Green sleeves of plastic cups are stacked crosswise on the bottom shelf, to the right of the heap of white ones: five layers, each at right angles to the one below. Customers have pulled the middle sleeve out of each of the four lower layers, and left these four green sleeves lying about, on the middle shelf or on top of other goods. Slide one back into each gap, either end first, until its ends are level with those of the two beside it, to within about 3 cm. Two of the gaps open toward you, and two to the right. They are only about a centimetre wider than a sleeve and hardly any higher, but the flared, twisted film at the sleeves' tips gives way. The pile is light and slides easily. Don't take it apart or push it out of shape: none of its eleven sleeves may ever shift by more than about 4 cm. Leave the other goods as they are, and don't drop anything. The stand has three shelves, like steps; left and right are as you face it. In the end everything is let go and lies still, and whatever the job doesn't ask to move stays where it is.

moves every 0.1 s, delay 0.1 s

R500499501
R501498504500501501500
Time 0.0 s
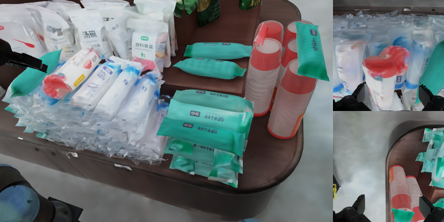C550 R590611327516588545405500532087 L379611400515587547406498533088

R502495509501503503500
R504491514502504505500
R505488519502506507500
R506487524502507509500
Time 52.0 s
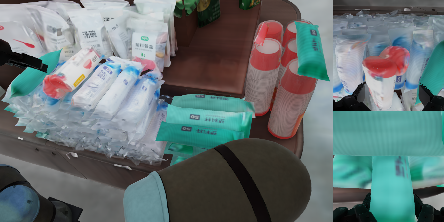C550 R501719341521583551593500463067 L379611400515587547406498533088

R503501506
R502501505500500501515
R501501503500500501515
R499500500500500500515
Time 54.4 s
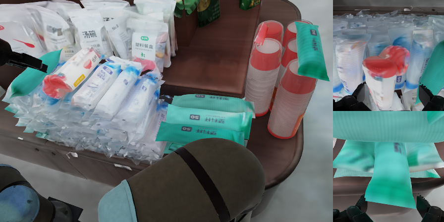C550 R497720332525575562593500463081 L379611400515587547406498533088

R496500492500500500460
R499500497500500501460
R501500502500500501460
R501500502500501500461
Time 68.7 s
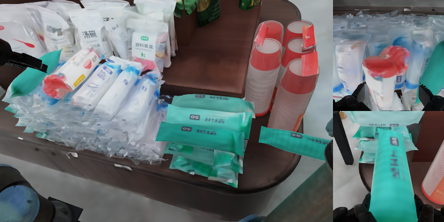C550 R608696346429565527536500593067 L379611400515587547406498533088

R493515491
R499504498
hold
hold
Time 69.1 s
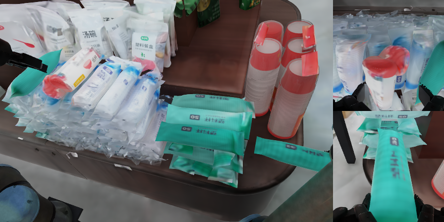C550 R605703342429565527536500593067 L379611400515587547406498533088

hold
R494500502499500499490
R489500504
R484500507499500498490
R485499507
R487499507500500498490
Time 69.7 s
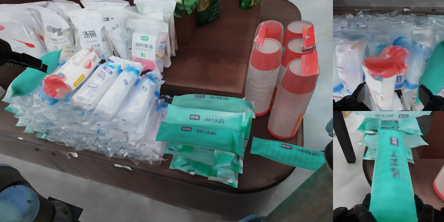C550 R602703343430566526535500594067 L379611400515587547406498533088

R487499506
R486499506
R484499507499500499490
R485499507
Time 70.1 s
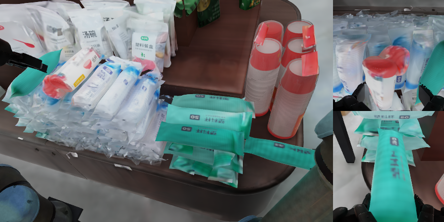C550 R597703345431567526535500594067 L379611400515587547406498533088

R485499507
R485499506
R488499505
R488500505
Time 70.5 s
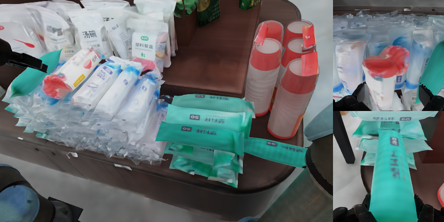C550 R591703347431568525535501594067 L379611400515587547406498533088

R487500506500500499490
R484500507
R484499507
R484499507
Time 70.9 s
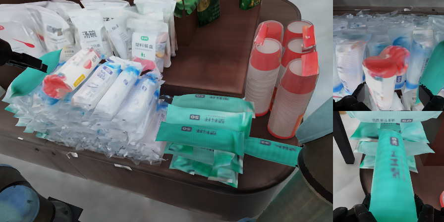C550 R586703349432569525535501594067 L379611400515587547406498533088

R484499507
R488499505
R490499504
R491499504
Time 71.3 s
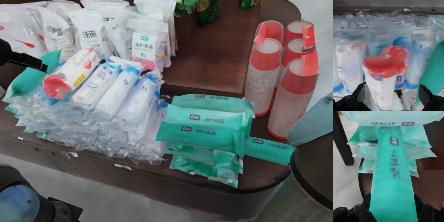C550 R581703351432569525535501594067 L379611400515587547406498533088

R489499505500500498490
R489499505499500497490
R489499505499500496490
R489500505499500497490
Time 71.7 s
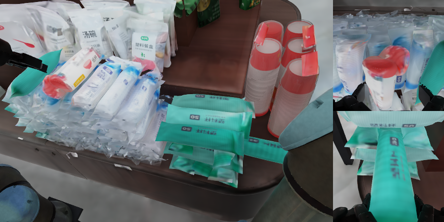C550 R578703353433570525535500594067 L379611400515587547406498533088

R489500505499500497490
R489500504499500497490
R487499505
R486499505
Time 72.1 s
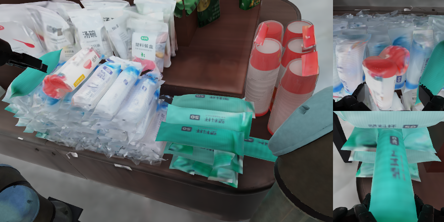C550 R574703354436573524535500594067 L379611400515587547406498533088

R484499507
R484499506
R484499507
R485499506
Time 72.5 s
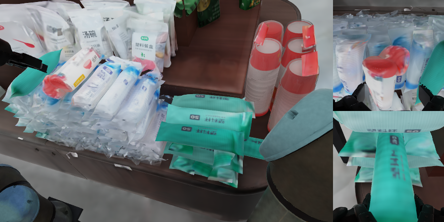C550 R568703356436573524535500594067 L379611400515587547406498533088

R489499505
R489499505
R488499506
R484499507
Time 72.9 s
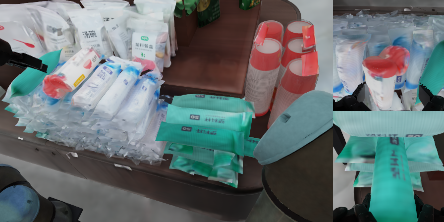C550 R564703358436573524535500594067 L379611400515587547406498533088

R484499506
R484499506
R484499506
R488499505
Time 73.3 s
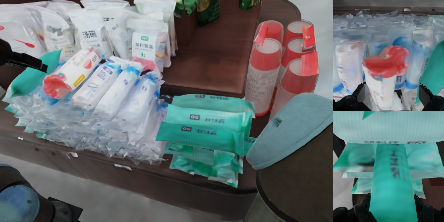C550 R558703360436573524535500594067 L379611400515587547406498533088

R488499505
R488499506
R484499507
R484499507
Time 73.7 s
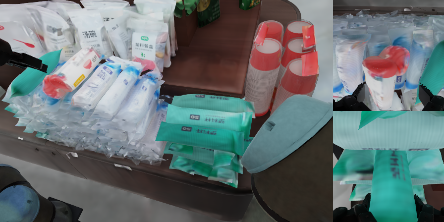C550 R553703362436573524535500594067 L379611400515587547406498533088

R484500506
R484500506
R489500504
R491499504
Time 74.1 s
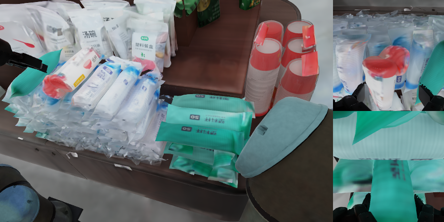C550 R548703364436573524535500594067 L379611400515587547406498533088

R493499503
R494500502500500500514
R497500501500501500514
R500500501500501500514
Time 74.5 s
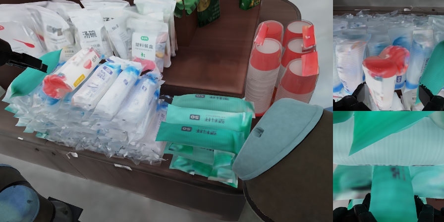C550 R546703365437574524535500594069 L379611400515587547406498533088

R500500501500500500510
hold
hold
hold
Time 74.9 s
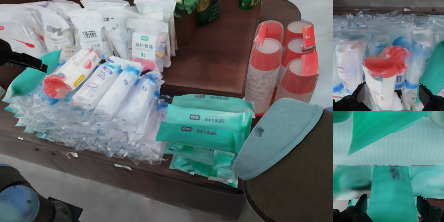C550 R546703365437573524535500594081 L379611400515587547406498533088

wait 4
R506500498
R511500495
R516500493
R516499494
R515499495
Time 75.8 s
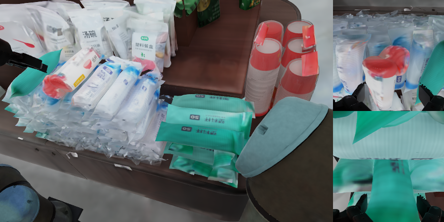C550 R550703363436574524535500594081 L379611400515587547406498533088

R515499495
R515499494
R516499494
R516499494
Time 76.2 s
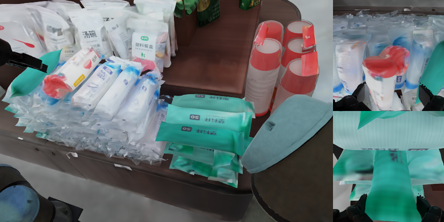C550 R555703361436574524535500594081 L379611400515587547406498533088

R516500494
R515500494500500500460
R514500494500500500460
R508500496500500500460
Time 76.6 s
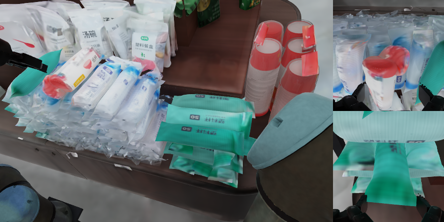C550 R561703359437574524535500594073 L379611400515587547406498533088

R503500499500500500460
R499500500500500500460
R498500500500500500460
R498500500500500500470
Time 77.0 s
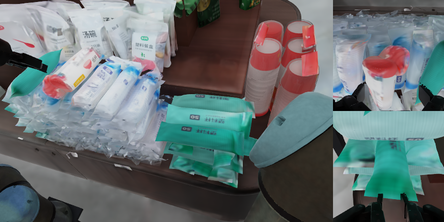C550 R562703359437574524535500594016 L379611400515587547406498533088

R498500501500500500484
R498500501
hold
R493500502
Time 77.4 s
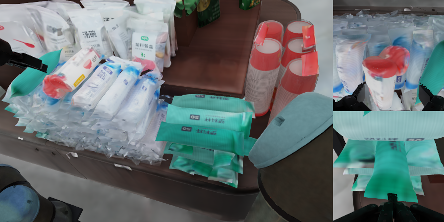C550 R562703359437574524535500594001 L379611400515587547406498533088

R487500504
R483500506
R484499506
R484499506
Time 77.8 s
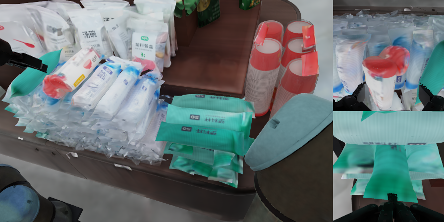C550 R558703361437574524535500594001 L379611400515587547406498533088

R485499505
R485500505
R485500505
R484500506
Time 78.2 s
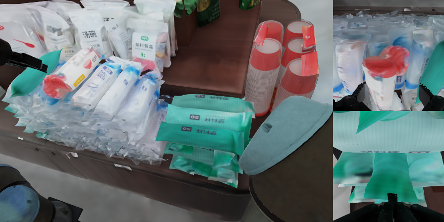C550 R552703363437574524535500594001 L379611400515587547406498533088

R484500506
R484500506
R485500505
R488500504
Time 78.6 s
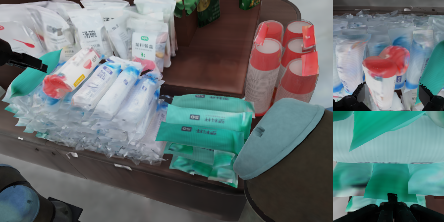C550 R547703365437574524535500594001 L379611400515587547406498533088

R491500502
R505492497
R518484492
R536470486500501500540
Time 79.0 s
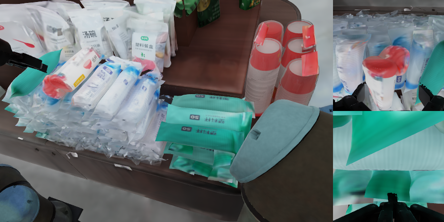C550 R546702365437574524535500594001 L379611400515587547406498533088

R544462483500500500540
R549456482500500500540
R549456482500500500540
R549457481500500500540
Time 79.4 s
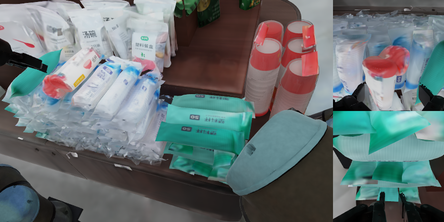C550 R561688359437574524535500594031 L379611400515587547406498533088

R549456481500500500540
R532472488500500500539
R513487495500500500527
R500500499500500500515
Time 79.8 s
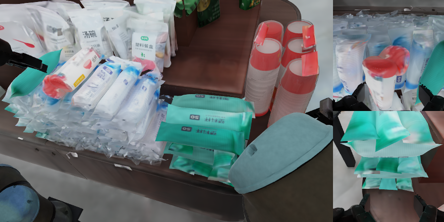C550 R576676354437574524535501594079 L379611400515587547406498533088

hold
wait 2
L500500499
L500499496501503502500
L500497492501507504500
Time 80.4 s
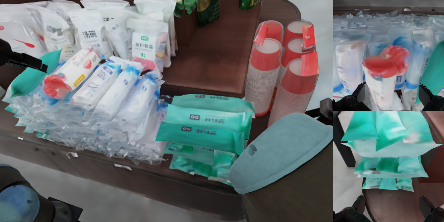C550 R576676354437574524535501594088 L379611400515587547406498533088

L499495487502512507500
L498493484502516509500
L497492480504519511500
L496491478504522513500
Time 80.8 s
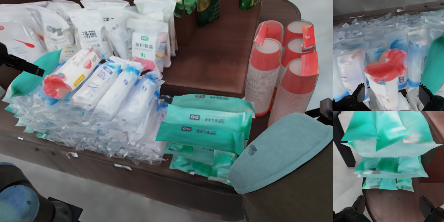C550 R576676354437574524535501594088 L379609395514587547412489547088

L494491475505525514500
L491491474505528516500
L487491473506531517500
L484491473507533519500
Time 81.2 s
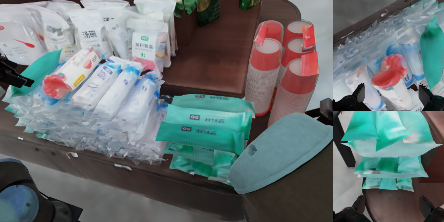C550 R576676354437574524535501594088 L376607386513587547435471571088

L481492474508535519500
L478494476508536520500
L474495479509537521500
L471497483509538522500
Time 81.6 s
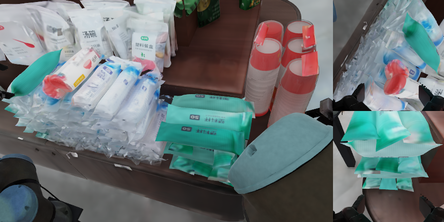C550 R576676354437574524535501594088 L369604377513586550480453586088

L469498487510539522500
L467501492510539522500
L467503496511539522500
L467505502511539522500
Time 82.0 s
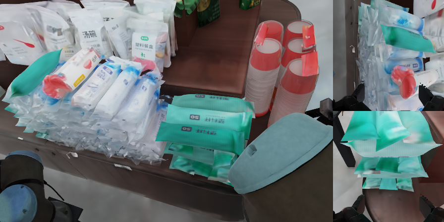C550 R576676354437574524535501594088 L358604373514583553536445576088

L467508506512538523500
L469509511512538522500
L471512515513536521500
L474512519512535520500
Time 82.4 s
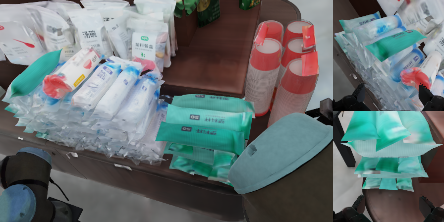C550 R576676354437574524535501594088 L346607375518580558579454540088

L477514521512533519500
L480514523512531518500
L483515524512528517500
L486514524511526515500
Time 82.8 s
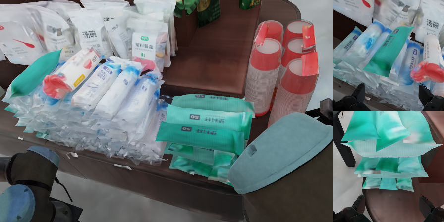C550 R576676354437574524535501594088 L337613384524575561597475493088

L490513523510523514500
L492512521509520512500
L494511519508517510500
L496509516507514508500
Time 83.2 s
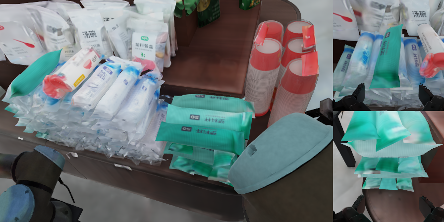C550 R576676354437574524535501594088 L335617391528572563594492468088

L498507512505510505500
L499504507503506503500
L499502503501503501500
hold
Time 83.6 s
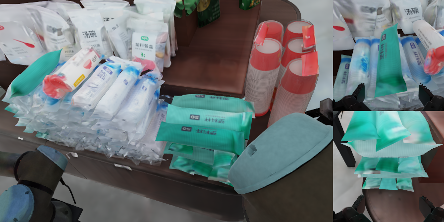C550 R576676354437574524535501594088 L334619394531571563590500457088

hold
hold
hold
L501504504
L503508508
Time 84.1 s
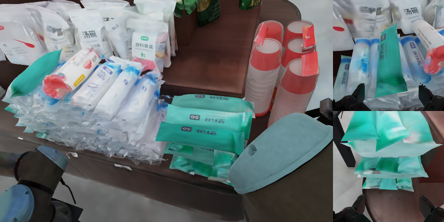C550 R576676354437574524535501594088 L334619395531571563590500456088

L505512511
L506512511
L506512511
L505512511500499501500
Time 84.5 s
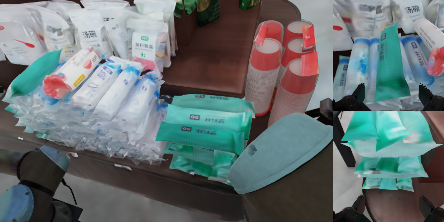C550 R576676354437574524535501594088 L335623398531571563590500456088

L505512511
L503508507
L504508507
L504509507
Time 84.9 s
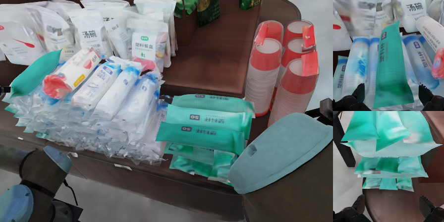C550 R576676354437574524535501594088 L337627402530571564590500457088

L506512510
L505512510
L505512511
L504509508
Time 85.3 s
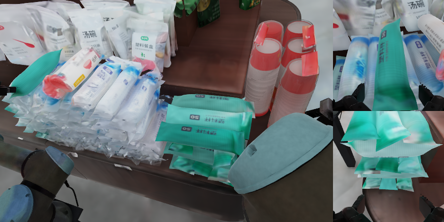C550 R576676354437574524535501594088 L338631405530571564590500457088

L505509508
L505510508
L506513510
L505513510
